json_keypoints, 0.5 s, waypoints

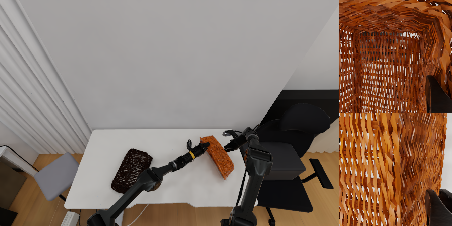R 425 -391 154, 6 33 -94, 35 -89 -29, 6. L 451 -262 182, 51 -86 4, 0 4 100, 13. Camera -116 17 1105, 68 -2 -73, -2 -100 1
{"right": {"points": [417.2, -430.4, 266.9, 420.3, -378.8, 157.8, 429.6, -402.3, 150.1]}, "left": {"points": [389.6, -159.0, 177.8, 451.3, -261.1, 199.0, 451.4, -262.5, 165.9]}}

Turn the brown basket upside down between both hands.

{"right": {"points": [417.9, -425.6, 270.9, 424.3, -375.4, 161.3, 433.2, -397.9, 154.4]}, "left": {"points": [388.4, -154.1, 176.8, 449.5, -257.0, 194.8, 449.7, -257.6, 164.1]}}
